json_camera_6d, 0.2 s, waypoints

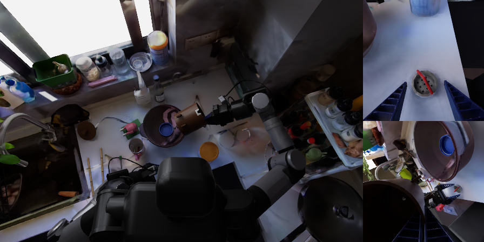R 91 5 1055, -88 22 43, 47 58 67, 5. L -103 277 1219, 74 -10 66, 39 87 -31, 65. Camera 1263, 2 -34 -94
{"right": {"position": [0.091, 0.005, 1.055], "rotation": [0.097, -0.787, 0.610, 0.470, 0.576, 0.669], "gripper": 0.005}, "left": {"position": [-0.103, 0.277, 1.219], "rotation": [0.542, -0.488, -0.684, 0.394, 0.867, -0.306], "gripper": 0.065}}

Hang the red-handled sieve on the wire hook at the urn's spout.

{"right": {"position": [0.091, 0.005, 1.055], "rotation": [0.092, -0.783, 0.615, 0.471, 0.578, 0.666], "gripper": 0.000}, "left": {"position": [-0.100, 0.278, 1.226], "rotation": [0.542, -0.490, -0.683, 0.396, 0.866, -0.307], "gripper": 0.023}}
